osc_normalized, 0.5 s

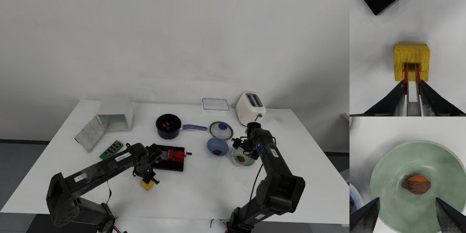R 341 -396 94, 22 -14 -97, -59 -81 -1, 60. L 177 135 90, 0 1 -100, -61 -79 0, 17. Camera -80 8 824, 68 -1 -73, 3 -100 3

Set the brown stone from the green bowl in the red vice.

[-0.032, -0.059, -0.033, 0.001, 0.026, -0.037, -0.38, 0.000, 0.000, 0.000, 0.000, 0.000, 0.000, 0.70]
